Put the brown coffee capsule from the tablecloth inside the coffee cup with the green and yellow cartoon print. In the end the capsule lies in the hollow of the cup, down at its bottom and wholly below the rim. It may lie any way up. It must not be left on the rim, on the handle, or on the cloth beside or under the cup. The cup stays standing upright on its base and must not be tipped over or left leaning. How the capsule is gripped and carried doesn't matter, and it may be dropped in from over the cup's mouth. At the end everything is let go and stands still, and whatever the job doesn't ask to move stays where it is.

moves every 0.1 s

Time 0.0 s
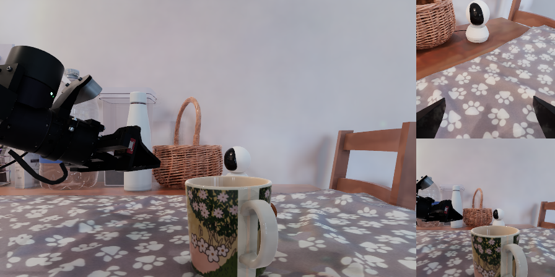C499 R478510365564532570575493435087

R510499497496502505500
R520498495493504510500
R529499492490506514500
R529504490487506517500
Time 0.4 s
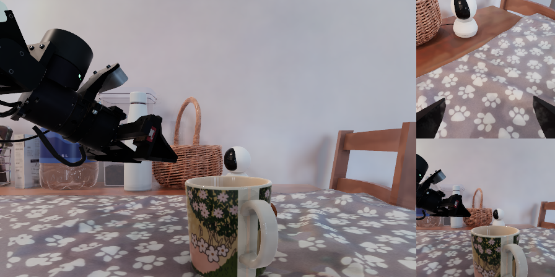C499 R484508364563542565573495432087

R528506489486506518500
R528506488487507518500
R527507488487507518500
R527509488487506518500
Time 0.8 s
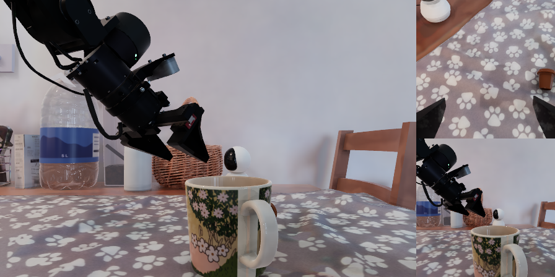C499 R496507361557564551567499426087

R527511488486506519500
R527511487486506518500
R525512486486507518500
R524513487487507518500
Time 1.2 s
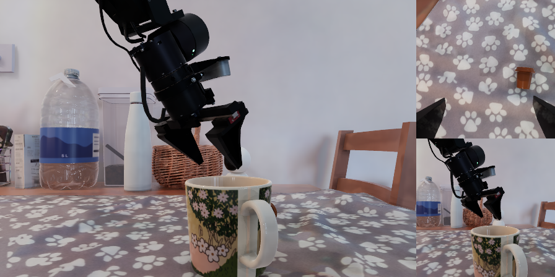C499 R510510358543584533560501420087

R513510490491504512500
R510510490492503511500
R512507494493503511500
R515508491493504510500
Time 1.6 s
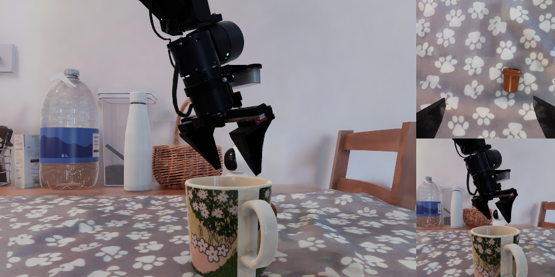C499 R516512356533591524556501417087

R510508490493504508500
R506507493494503507500
R505506495495502506500
R506506494496502506500
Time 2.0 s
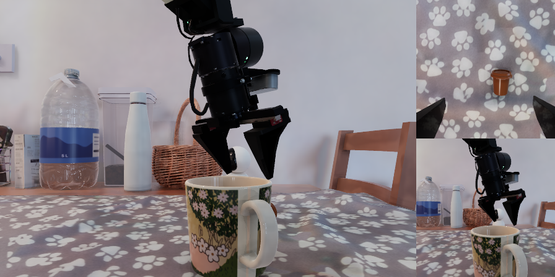C499 R519513354528594518554500416087

R506506494496502506500
R505506494496502506500
R505507494496502506500
R503506495497502504500
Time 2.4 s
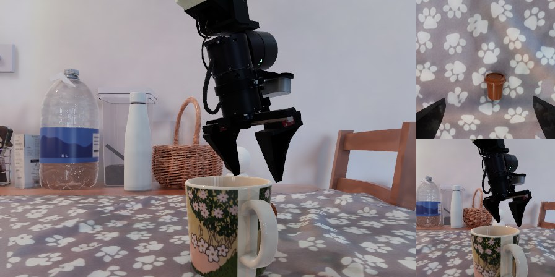C499 R522514353523597513552500414087

R500505495498501503500
R499503497
R500503498
R500503498
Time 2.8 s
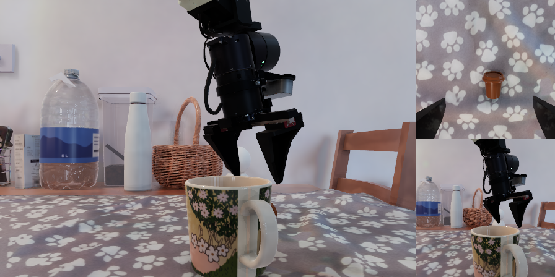C499 R522515353521597513551500414087

R500503498
R500502498
hold
hold
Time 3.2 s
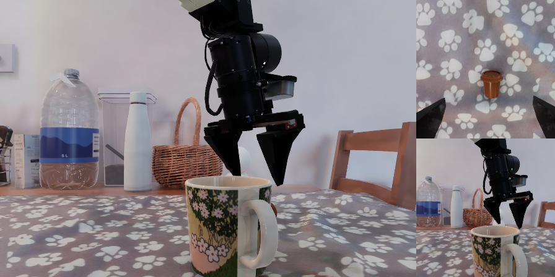C499 R522515352521597512551500414087

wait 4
R504509501500501500491
R507517501500502500491
R505514501500502500495
R505512502500502499490
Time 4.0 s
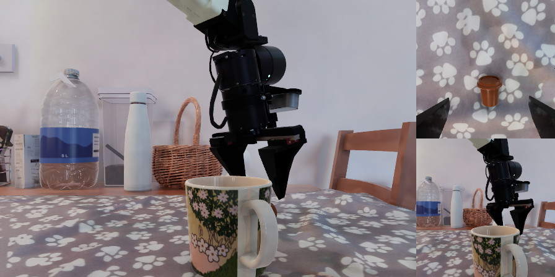C499 R523520353520597511549500413076

R505513502500501499490
R505515502500501499495
R504512501
R504507500
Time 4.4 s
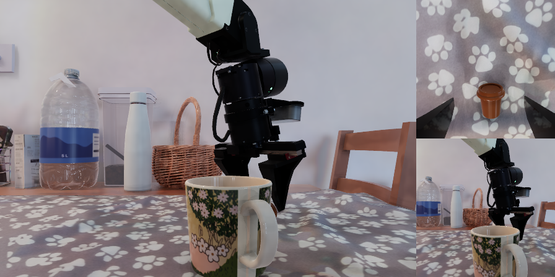C499 R524524353521597512549500413069

R503507500499501499491
R503508500499501499491
R503509500499500499495
R504507501
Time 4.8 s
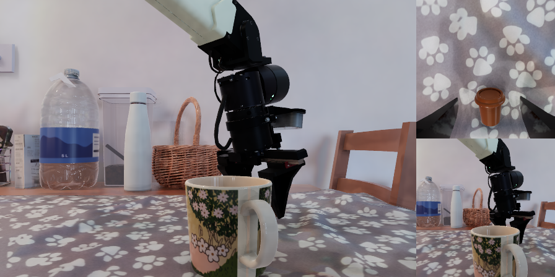C499 R525527354521597511548500412061

R503506500
R502504500
R502501500
hold
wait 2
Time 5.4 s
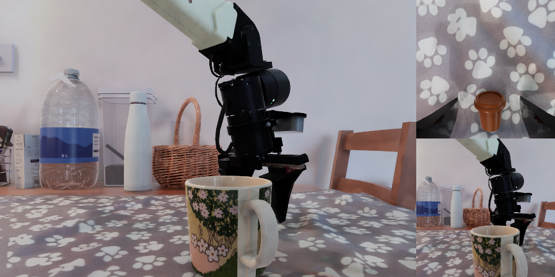C499 R525528354521597511548500412061

hold
hold
hold
hold
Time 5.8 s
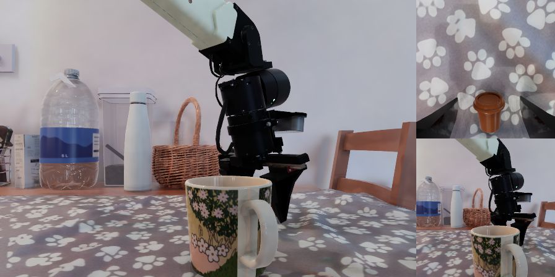C499 R526528354522597511548499412061

R500500500500500500460
R500500500500500500460
R500500500500500500460
R500500500500500500471
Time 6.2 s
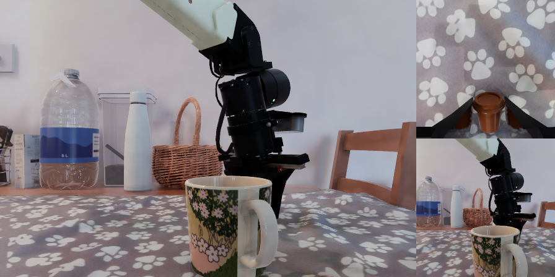C499 R526528354522597511548499412030

R500500500500500500471
R500500500500500500471
R497490496
R495480493
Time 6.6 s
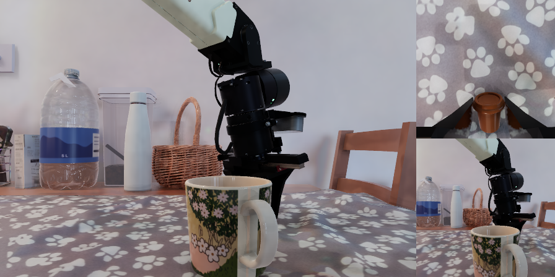C499 R525528353521597511548499412030

R493471488
R493466486
R492468482
R491470480
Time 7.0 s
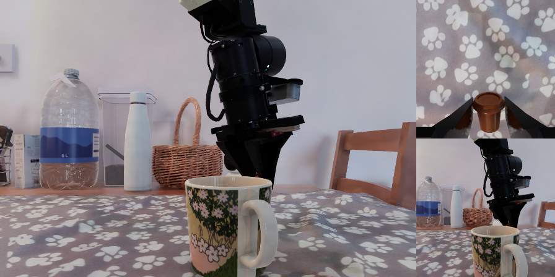C499 R522516347522597510547499412030

R491473478
R491474477
R490478475
R489480474
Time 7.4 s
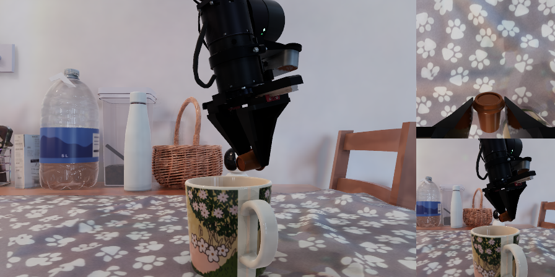C499 R518508337521597509547498412030

R489483474
R489485473
R488487472
R489490473
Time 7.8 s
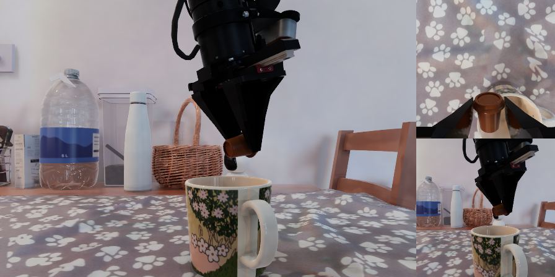C499 R514503326521597509547498412030

R493493485
R494495487
R493496486
R494494484
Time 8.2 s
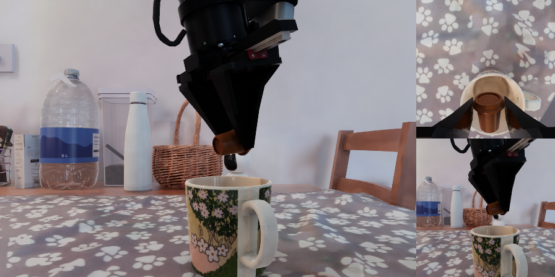C499 R511503319521597509547498412030

R496495490
R496496493
R496497494
R497496493
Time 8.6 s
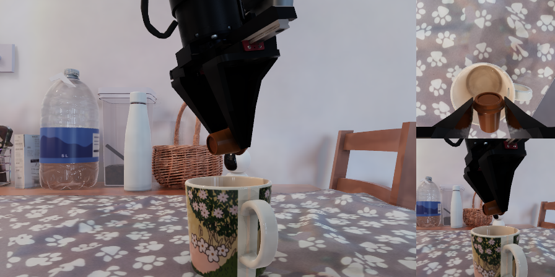C499 R510503316521597510547498412030

R497496494
R497496495
R497496495
R498496496
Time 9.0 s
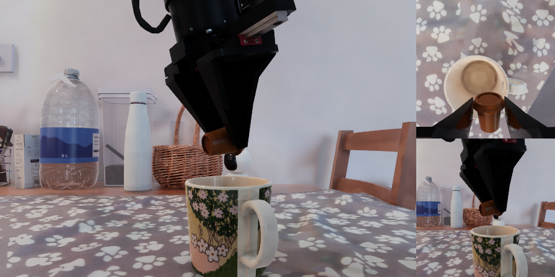C499 R509502312521597510547498412030

R499496499
R499496501
R499496502
R499496502
R499496502
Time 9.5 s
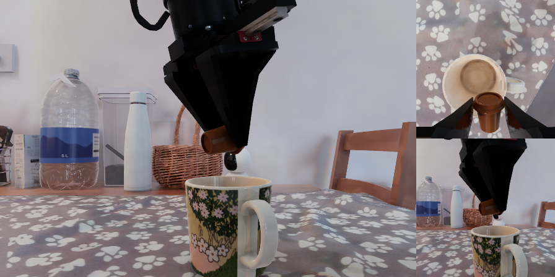C499 R509502312521597510547499412030

R500497501
hold
hold
hold
R501505507
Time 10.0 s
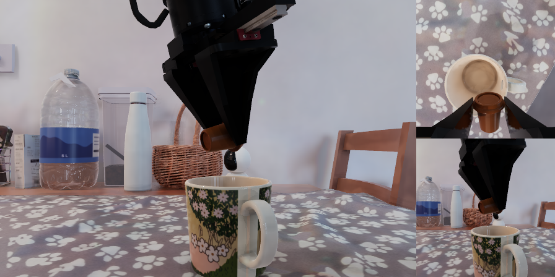C499 R508502313521597511548499412030

R502510514
R503516516
R505519512
R505516507
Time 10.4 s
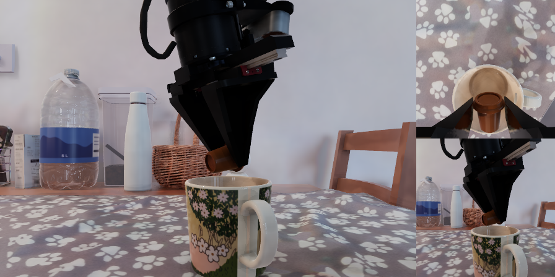C499 R509507317521597512549500413030

R504514503
R502508501500501500521
R501505500499501500521
R500503500499501500517
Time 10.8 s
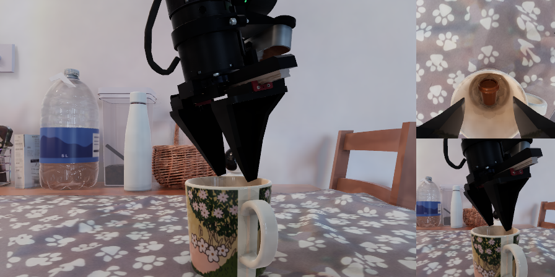C499 R510510318521597512549500413047

R500502499
hold
hold
hold
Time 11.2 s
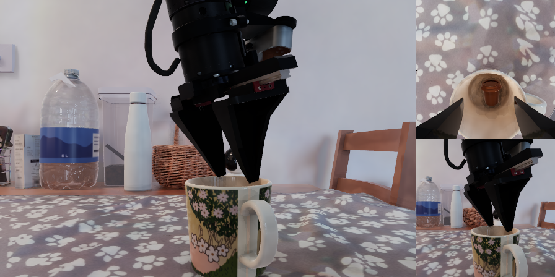C499 R510510318522597512548500413050

R497493499
R496484498
R493472497500500500518
R492465495500500500518
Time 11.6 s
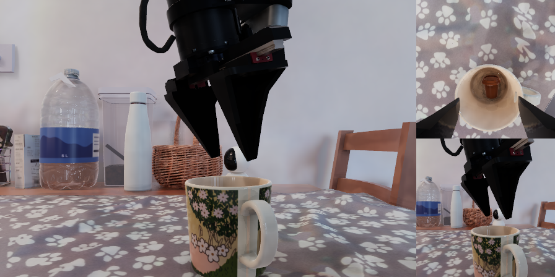C499 R509505317522597511548499412058

R491468495500500501529
R492474495500500501521
R494486497500500501510
R497494498
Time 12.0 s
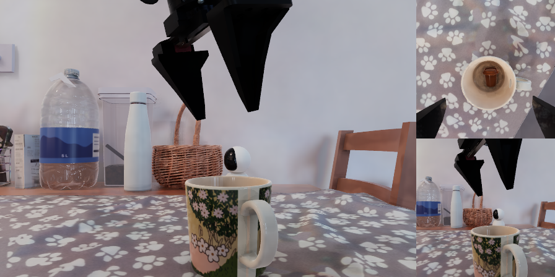C499 R507495316522597511548500412086

R498498499
R499498500
R499498500
R499498500
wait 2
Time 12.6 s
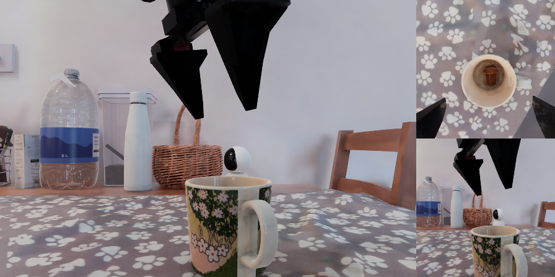C499 R507495316521597511548500412086

hold
hold
hold
hold
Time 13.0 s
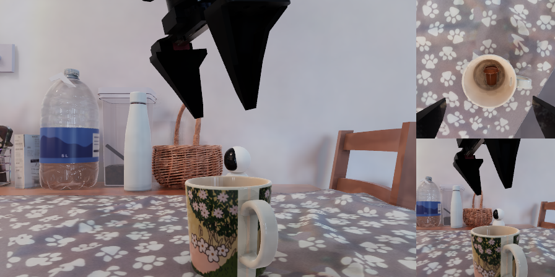C499 R507495316521597512548500412086

hold
hold
hold
hold
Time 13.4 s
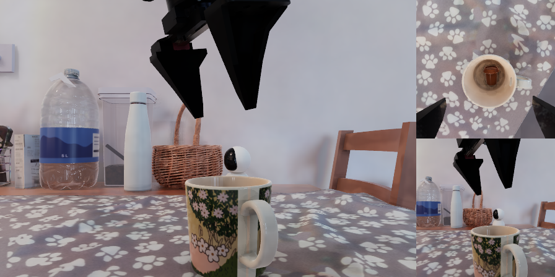C499 R507495316521597512548500412086

hold
hold
hold
hold
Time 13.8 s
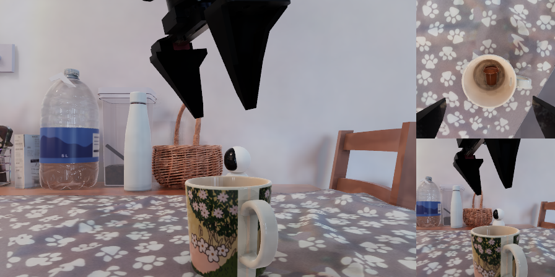C499 R507495316521597512548500412086

done
